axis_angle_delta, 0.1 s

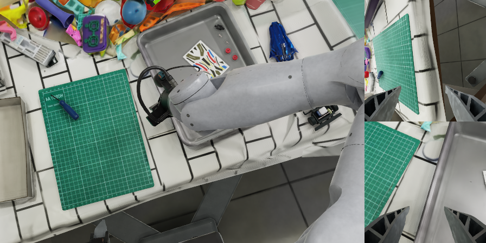R 387 -69 71, 36 17 -92, 40 -92 -1, 44. L 145 149 43, 73 -13 -67, -66 12 -74, 58. Camera 95 -18 1105, 22 -7 -97, -29 -96 0

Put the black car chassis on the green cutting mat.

right position: -0.6 -2.9 0.0; rotation: -0.41 0.31 -0.86 1.4; gripper: 4.6
left position: 0.0 0.0 0.0; rotation: 0.14 -0.92 -0.36 0.1; gripper: 5.8
